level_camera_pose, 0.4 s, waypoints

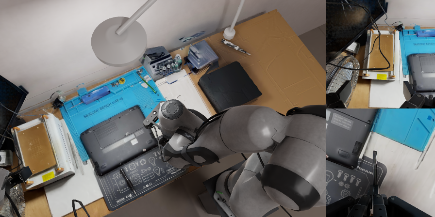R 31 1131 282, 1 100 0, 63 -1 77, 4. L -452 832 87, -19 89 41, 90 -2 44, 88. Camera 1201, 0 94 34, 100 0 0
R508783321501600500563499577004 L387708272481589541590498544088

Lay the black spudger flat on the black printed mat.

R497784293500600500585500553000
